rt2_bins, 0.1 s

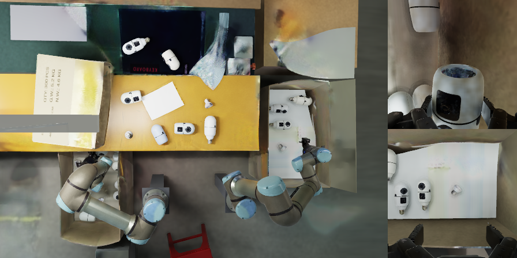R 307 -627 600, 0 1 -100, -100 1 0, 87. L 263 656 217, 49 -27 -83, 87 5 50, 68. Camera 520 190 2660, -4 -8 -100, 0 -100 8

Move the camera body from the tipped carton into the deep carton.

0 128 128 128 128 128 128 0 129 128 124 128 125 127 176
